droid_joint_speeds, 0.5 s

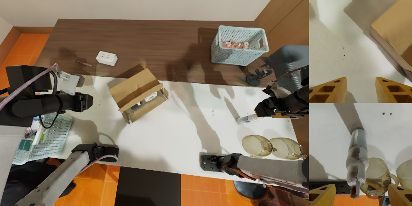R joints -27 95 83 -88 5 -27, 220 -440 152, -19 0 -98, 0 -100 0, 57. L joints 8 58 59 -65 6 12, 231 326 193, 45 -4 -89, -8 -100 0, 31. Camera 91 6 611, 32 6 -95, 7 -100 -4

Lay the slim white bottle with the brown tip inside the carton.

[0.00, -0.01, -0.03, 0.04, 0.00, 0.00, 0.41, 0.00, 0.00, 0.00, 0.00, 0.00, 0.00, 0.67]
